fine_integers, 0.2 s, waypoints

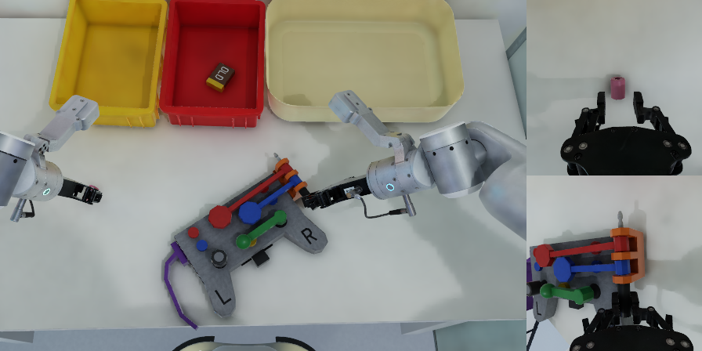R 440 -102 55, 6 60 -80, 51 -70 -50, 13. L 446 280 45, 24 -9 -97, -33 -94 1, 32. Camera 162 5 857, 37 -3 -93, 2 -100 3
43998,-10193,5462,-24305,-6441,-2916,1325,44617,27980,4536,30228,-5167,3972,3197

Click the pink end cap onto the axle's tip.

43980,-10186,5448,-24311,-6426,-2914,0,45037,27905,2506,30232,-5160,3890,3334
